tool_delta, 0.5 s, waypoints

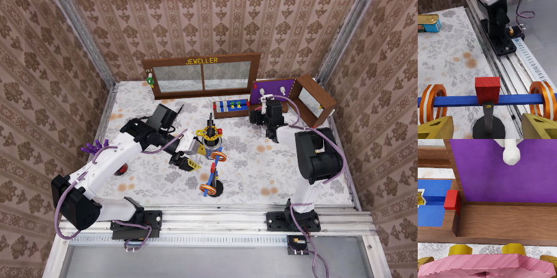R 209 857 641, -10 56 82, 99 0 12, 72. L -57 689 323, 82 50 -28, -32 -1 -95, 46. Camera 947, -3 86 50, 100 4 0

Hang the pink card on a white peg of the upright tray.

R529510492495511501460 L500500500500500500501
